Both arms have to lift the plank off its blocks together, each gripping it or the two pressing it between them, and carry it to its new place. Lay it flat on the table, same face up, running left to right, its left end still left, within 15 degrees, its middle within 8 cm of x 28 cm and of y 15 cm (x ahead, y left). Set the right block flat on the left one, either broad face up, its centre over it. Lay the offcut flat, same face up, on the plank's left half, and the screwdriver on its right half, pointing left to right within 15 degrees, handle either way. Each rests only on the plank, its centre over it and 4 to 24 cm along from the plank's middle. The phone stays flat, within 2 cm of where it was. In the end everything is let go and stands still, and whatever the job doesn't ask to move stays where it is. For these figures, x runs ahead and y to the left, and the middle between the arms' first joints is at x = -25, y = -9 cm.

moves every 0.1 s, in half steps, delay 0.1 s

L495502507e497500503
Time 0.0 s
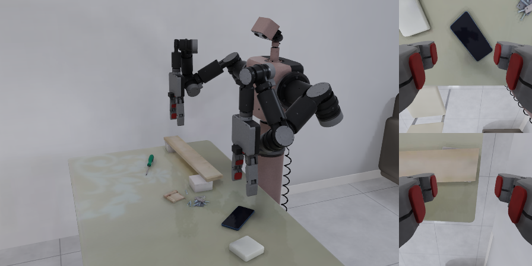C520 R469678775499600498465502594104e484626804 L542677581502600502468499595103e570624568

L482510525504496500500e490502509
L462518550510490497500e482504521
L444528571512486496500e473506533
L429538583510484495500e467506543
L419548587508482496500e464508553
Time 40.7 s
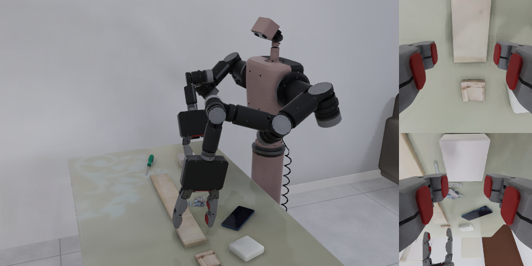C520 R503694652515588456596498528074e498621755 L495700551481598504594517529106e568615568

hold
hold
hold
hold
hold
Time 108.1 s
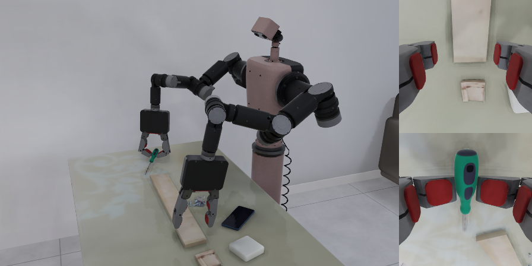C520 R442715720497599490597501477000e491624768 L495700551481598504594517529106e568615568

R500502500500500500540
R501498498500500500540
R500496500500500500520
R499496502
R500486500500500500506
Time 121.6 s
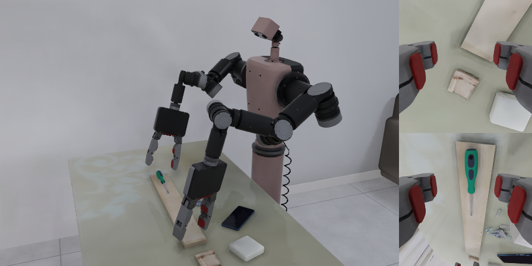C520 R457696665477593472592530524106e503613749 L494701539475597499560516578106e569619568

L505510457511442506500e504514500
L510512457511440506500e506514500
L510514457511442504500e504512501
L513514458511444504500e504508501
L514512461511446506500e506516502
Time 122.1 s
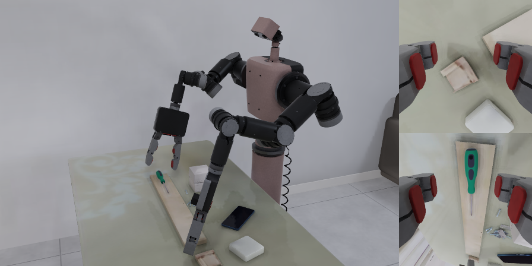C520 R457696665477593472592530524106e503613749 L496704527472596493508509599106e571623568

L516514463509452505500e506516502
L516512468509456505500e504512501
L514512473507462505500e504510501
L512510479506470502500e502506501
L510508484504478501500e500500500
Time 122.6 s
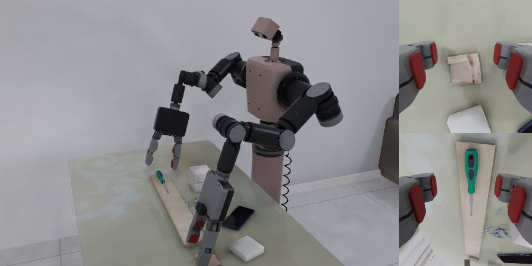C520 R457696665477593472592530524106e503613749 L499707519472595489470502595106e572627568

L505504491504488501500e502502501
L503504499e500498500
hold
hold
hold
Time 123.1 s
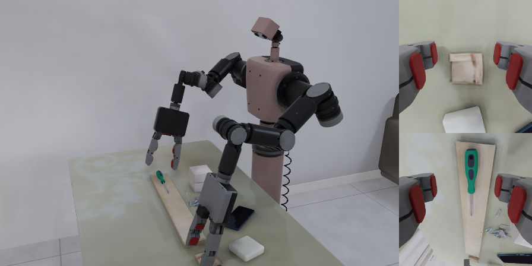C520 R457696665477593472592530524106e503613749 L500707518472595489464501593106e572627568

hold
L500508500500500500489
L499514502500500500489
L501518503
L499520502
L500518500
L502516501
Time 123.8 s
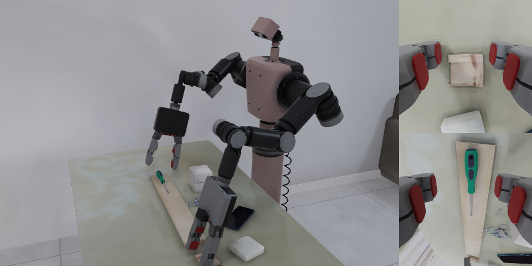C520 R457696665477593472592530524106e503613749 L500711518472595489464501593093e572628568

L502512501
L500508500
L500504500
L502504501
L498502499500500500485
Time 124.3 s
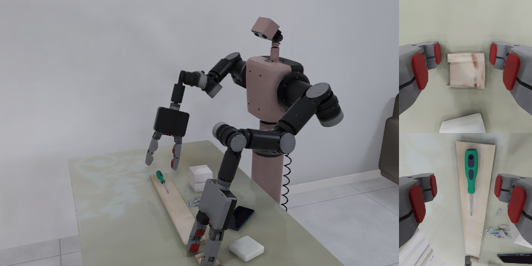C520 R457696665477593472592530524106e503613749 L500713518472595489464501593092e573629569

L500504500500500500483
L500504500500500500495e505508498
hold
L500502500
L500504500
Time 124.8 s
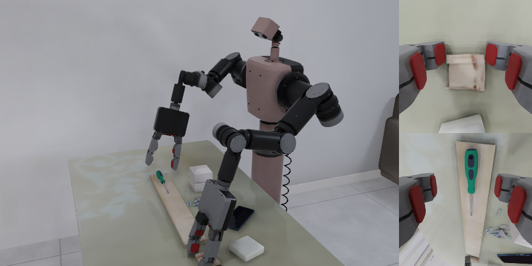C520 R457696665477593472592530524106e503613749 L499713518472595489465501594068e573630568

L500504500500500500494
L500504500500500500491
L500504500
L498504499
L498504499500500500495
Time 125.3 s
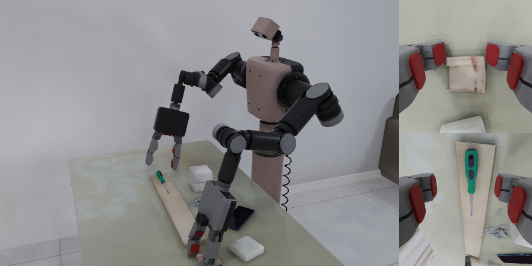C520 R457696665477593472592530524106e503613749 L499714518471595488464501593058e573630568

hold
hold
L500502500500500500505
hold
L500502500
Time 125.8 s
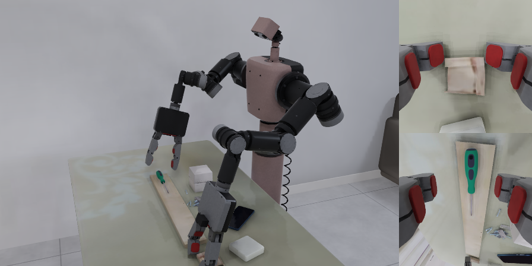C520 R457696665477593472592530524106e503613749 L499715518472595488464501593050e573630568

L499496502500500500496
L500490500
L498482499
L498474499500500500509
L498470499
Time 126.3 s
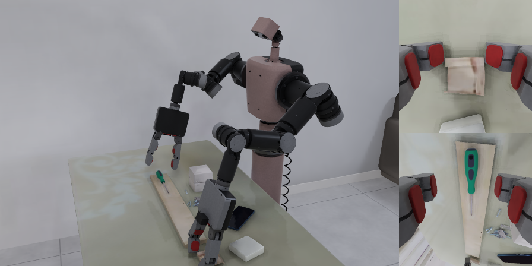C520 R457696665477593472592530524106e503613749 L499711518472595489465501594050e573628568

L498472499
L498472499
L500472500
L501484498e505496491
L499494497e507502492
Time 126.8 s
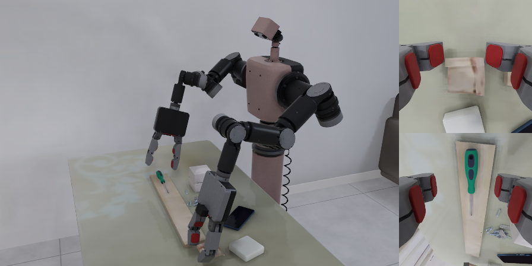C520 R457696665477593472592530524106e503613749 L499705518471595489465500594050e572625568

hold
hold
hold
L487504523498502499500e492510510
L456512584500504496500e471522538
L421516656500508494500e448528572
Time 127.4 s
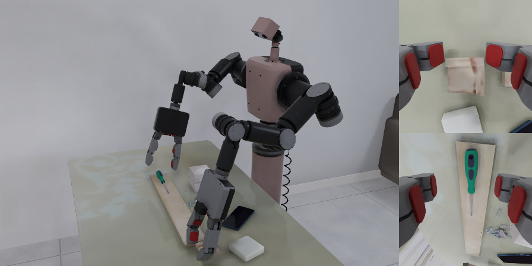C520 R457696665477593472592530524106e503613749 L496706525473596488465502594050e569627572

L403506705499510497500e441532598
L408492722499508502500e446532606
L427482699502506505500e460522596
L454482630502506505500e477512564
L483492551e493506525
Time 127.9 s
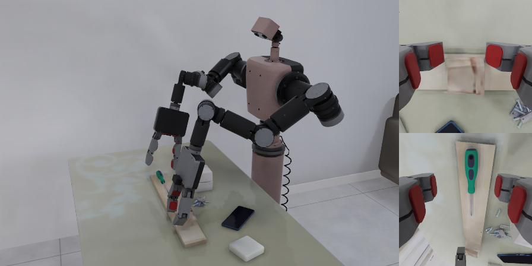C520 R457696665477593472592530524106e503613749 L475703574471595491471501596050e559633591

L497498509
hold
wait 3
L500508500
L499514502
L501516503
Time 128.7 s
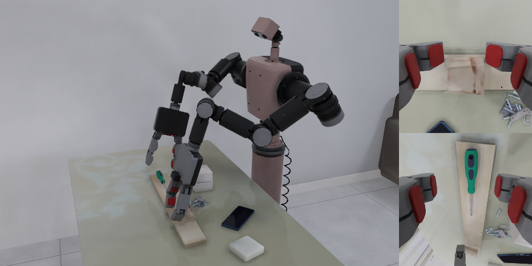C520 R457696665477593472592530524106e503613749 L475705575471595491471500596050e558634594

L500516500499498502500
L500516500
L502514501
L502510501
L500506500
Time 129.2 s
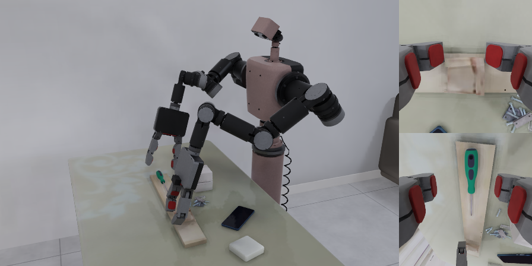C520 R457696665477593472592530524106e503613749 L475708575470595490470500595050e559637594

L500502500500500500540
L500500500500500500540
L500498500500500500540
L500498500500500500528
L500486500500500500515
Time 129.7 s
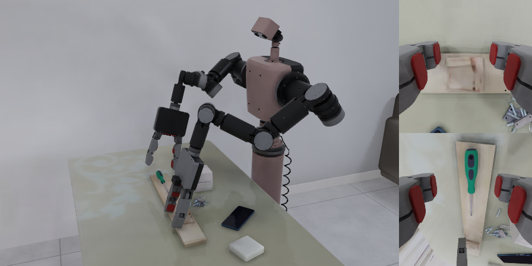C520 R457696665477593472592530524106e503613749 L475709575470595490470500595104e559636594

L500476500
L498470499
L500470500
L498470499
L498472499
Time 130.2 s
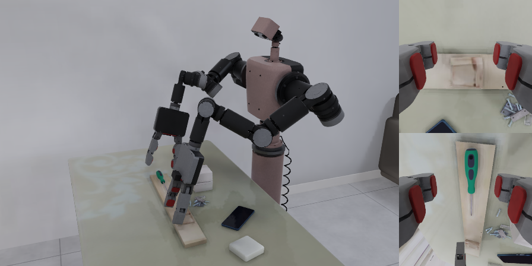C520 R457696665477593472592530524106e503613749 L475701574470595490470501595106e558633594

L500472500
L499470502
L499470502
L498470499
L498482499
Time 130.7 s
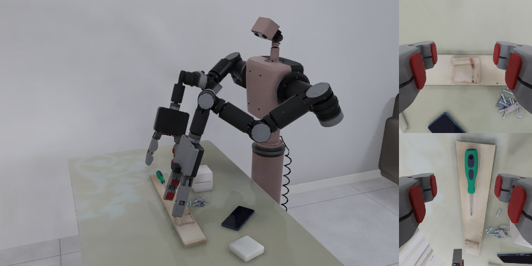C520 R457696665477593472592530524106e503613749 L475694574470595490470501595106e556629594

L500494500
hold
hold
hold
hold
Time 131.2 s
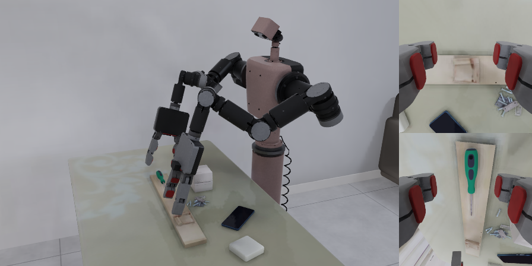C520 R457696665477593472592530524106e503613749 L475693574470595490470501595106e556628594

hold
hold
hold
hold
hold
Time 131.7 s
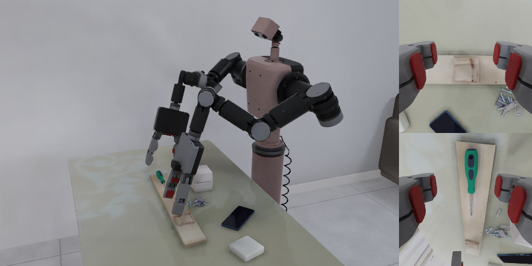C520 R457696665477593472592530524106e503613749 L475693574470595490470501595106e556628594

hold
hold
hold
hold
hold
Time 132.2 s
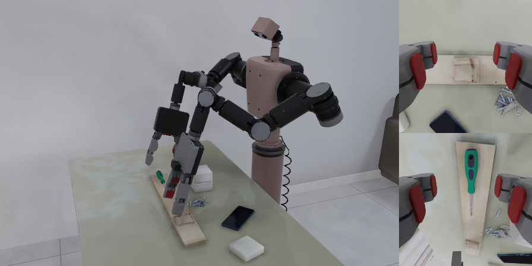C520 R457696665477593472592530524106e503613749 L475693574470595490470501595106e556628594

done
